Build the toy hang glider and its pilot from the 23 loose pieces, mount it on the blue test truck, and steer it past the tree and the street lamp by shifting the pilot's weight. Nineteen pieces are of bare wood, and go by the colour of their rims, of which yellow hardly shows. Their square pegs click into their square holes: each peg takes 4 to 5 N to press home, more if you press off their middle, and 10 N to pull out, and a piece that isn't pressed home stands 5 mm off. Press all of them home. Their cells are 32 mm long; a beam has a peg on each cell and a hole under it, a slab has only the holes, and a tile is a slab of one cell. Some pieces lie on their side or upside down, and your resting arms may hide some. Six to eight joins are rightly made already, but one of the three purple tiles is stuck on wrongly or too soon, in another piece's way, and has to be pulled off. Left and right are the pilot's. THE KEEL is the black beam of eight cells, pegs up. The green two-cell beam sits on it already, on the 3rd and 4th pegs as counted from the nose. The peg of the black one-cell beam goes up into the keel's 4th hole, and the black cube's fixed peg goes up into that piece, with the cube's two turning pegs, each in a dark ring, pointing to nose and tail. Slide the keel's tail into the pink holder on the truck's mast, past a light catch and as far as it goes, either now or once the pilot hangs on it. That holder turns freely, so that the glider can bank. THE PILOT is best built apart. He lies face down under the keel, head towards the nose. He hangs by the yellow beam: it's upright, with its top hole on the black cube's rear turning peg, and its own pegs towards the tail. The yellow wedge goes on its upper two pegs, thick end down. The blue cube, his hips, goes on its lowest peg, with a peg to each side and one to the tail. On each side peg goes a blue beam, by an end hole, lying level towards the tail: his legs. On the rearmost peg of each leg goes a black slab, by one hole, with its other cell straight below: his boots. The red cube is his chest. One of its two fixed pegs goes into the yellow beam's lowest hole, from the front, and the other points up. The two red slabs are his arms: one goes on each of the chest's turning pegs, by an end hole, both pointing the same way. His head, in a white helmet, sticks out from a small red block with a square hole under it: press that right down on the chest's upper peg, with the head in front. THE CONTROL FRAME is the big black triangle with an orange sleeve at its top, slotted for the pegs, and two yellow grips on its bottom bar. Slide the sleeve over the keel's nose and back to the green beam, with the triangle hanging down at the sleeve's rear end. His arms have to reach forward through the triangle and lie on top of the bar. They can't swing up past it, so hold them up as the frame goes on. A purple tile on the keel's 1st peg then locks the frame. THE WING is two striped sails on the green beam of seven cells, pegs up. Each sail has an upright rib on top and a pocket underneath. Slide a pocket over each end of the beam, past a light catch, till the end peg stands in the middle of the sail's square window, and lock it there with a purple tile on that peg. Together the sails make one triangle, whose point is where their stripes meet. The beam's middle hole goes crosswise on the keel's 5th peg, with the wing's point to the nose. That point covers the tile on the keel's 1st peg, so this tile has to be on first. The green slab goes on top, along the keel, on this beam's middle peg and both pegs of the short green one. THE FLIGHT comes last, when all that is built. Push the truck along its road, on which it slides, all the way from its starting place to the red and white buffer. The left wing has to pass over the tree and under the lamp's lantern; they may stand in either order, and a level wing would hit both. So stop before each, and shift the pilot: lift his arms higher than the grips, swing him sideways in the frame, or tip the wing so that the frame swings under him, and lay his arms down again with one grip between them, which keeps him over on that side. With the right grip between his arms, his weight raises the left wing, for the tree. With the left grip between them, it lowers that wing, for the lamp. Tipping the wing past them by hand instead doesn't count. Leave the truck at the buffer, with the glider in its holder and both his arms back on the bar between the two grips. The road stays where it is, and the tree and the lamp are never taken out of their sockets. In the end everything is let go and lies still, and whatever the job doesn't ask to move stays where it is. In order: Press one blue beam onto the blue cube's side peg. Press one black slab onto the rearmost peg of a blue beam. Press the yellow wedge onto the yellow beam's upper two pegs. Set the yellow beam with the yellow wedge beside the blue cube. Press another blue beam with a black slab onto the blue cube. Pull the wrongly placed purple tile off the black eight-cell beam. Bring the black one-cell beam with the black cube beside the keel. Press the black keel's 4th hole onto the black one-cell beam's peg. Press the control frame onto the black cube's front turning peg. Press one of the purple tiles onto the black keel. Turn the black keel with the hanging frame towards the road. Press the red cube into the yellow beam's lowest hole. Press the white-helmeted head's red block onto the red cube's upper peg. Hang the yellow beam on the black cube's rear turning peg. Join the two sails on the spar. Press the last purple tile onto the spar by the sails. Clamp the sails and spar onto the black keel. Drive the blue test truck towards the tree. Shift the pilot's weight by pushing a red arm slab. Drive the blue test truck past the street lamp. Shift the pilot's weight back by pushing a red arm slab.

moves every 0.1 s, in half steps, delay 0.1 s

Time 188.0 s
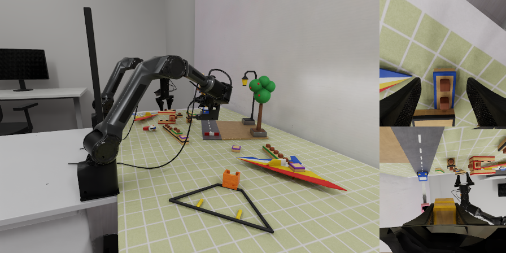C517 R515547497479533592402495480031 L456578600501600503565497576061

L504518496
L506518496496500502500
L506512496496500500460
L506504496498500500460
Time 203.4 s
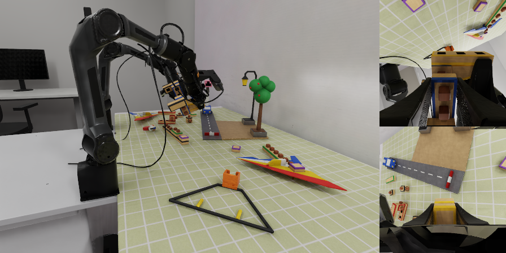C517 R508541457527576559529552420031 L489537460530552420592461509031

L496502504
L498502504
hold
hold
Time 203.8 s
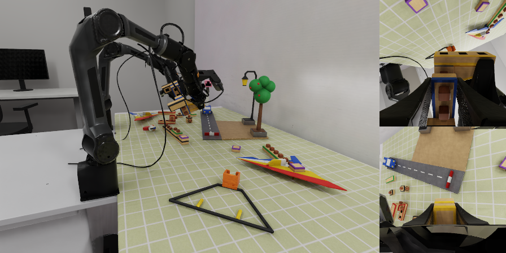C517 R508541457527576559529552420031 L489538461528552420592462508031

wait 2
L502504494
L505506490
L505506490
L506508492
L509510490
L509510490
L508508492
L508506494
L510506495
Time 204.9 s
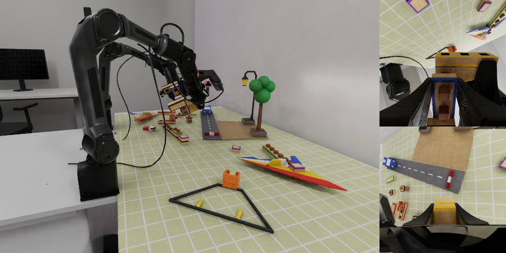C517 R508541457527576559529552420031 L488538460528552419592462507031

L510506495
L508504494
L508504494
L508504494
L508504494
L510504497
L508504496
L506502498
L504500498
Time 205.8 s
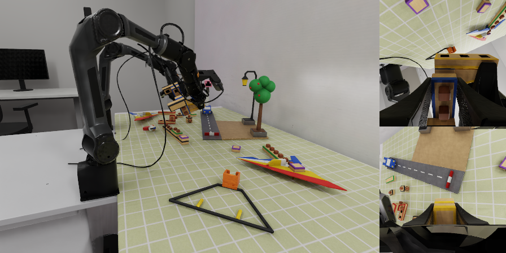C517 R508541457527576559529552420031 L489539460528553420592462508031

L504500498
L504500498
L504500498
L504500498
L504500498
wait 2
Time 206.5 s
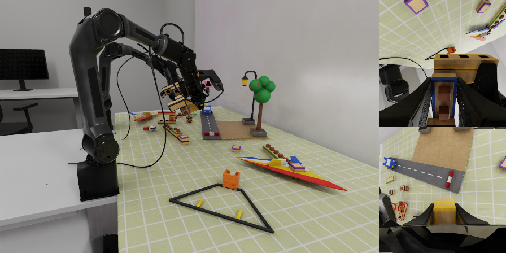C517 R508541457527576559529552420031 L489539459528552420592462508031

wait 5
L500500498
L500502494
L500504494
L502504494
L502504494
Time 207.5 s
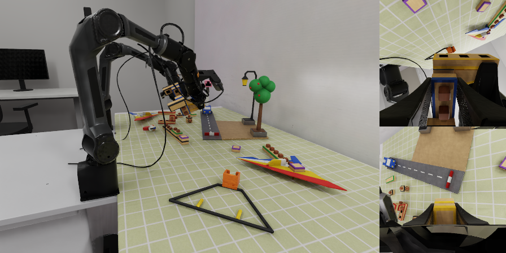C517 R508541457527576559529552420031 L490539459529552420592462508031

L502504494
L502504494
L502504496
hold
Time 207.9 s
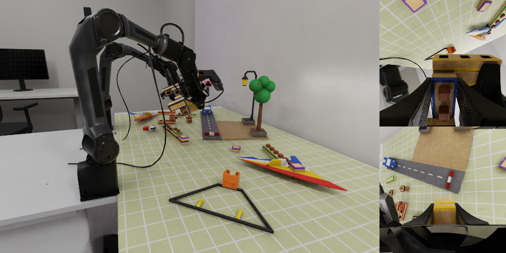C517 R508541457527576559529552420031 L490540458528552420592462508031

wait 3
R497488510508502502490 L499508490500502502490
R493476520514504503490 L495516480
R491464528518508503490 L491524472500506504490
R488452535524510505490 L486530465500508508490
